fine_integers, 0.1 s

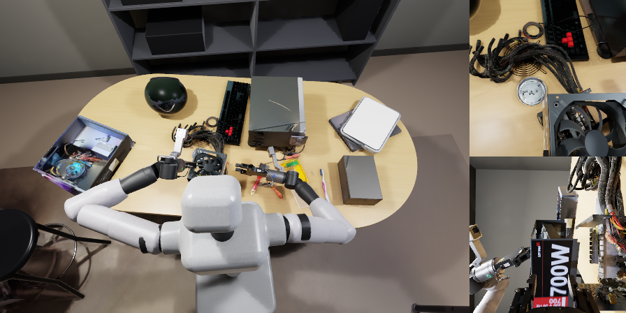R 363 -72 154, 29 96 2, 0 3 -100, 43. L 380 144 199, 43 -22 -87, -29 -95 10, 9. Camera -177 -42 1332, 46 -1 -89, -7 -100 -2
36285,-7153,15398,-15331,2377,-2262,4289,38039,14421,19902,28595,-3910,7092,908

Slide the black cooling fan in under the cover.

36403,-8016,15325,-15417,2412,-2320,4368,37682,13793,19695,28832,-3061,7197,0
